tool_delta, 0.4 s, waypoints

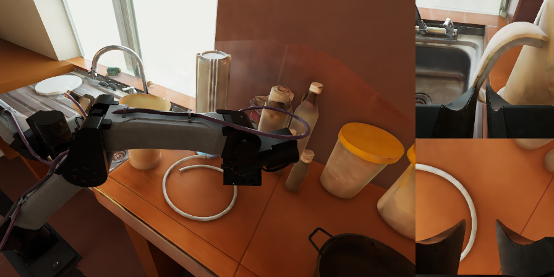R 109 447 363, 14 77 63, 99 -10 -9, 42. L -253 404 518, 54 2 84, 84 -10 -53, 11. Camera 501, 3 64 77, 100 -4 0

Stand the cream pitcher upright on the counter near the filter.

R500500500500499501499 L489501496500498494489
